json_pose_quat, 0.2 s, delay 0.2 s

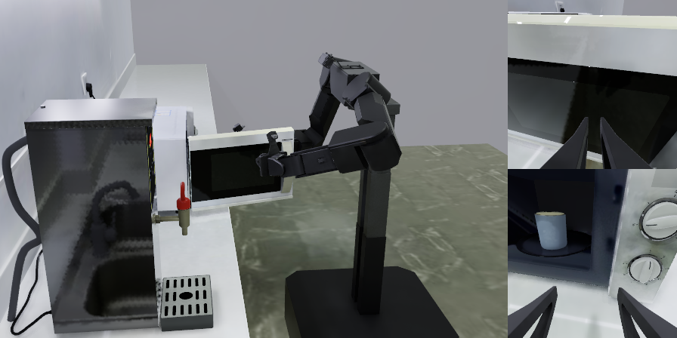R 601 -111 113, 98 18 -5, 18 -98 1, 62. L 467 217 188, 45 -88 -18, -89 -45 0, 12. Base. Camera 645 1984 808, -8 -94 -34, -100 9 0
{"right": {"position": [0.601, -0.111, 0.113], "rotation": [0.061, -0.720, -0.069, -0.688], "gripper": 0.062}, "left": {"position": [0.467, 0.217, 0.188], "rotation": [0.337, 0.654, -0.400, 0.546], "gripper": 0.012}, "base": [0.000, 0.000, 0.000]}

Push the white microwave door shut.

{"right": {"position": [0.613, -0.179, 0.108], "rotation": [0.013, -0.705, -0.013, -0.709], "gripper": 0.034}, "left": {"rotation": [0.337, 0.654, -0.400, 0.547]}}
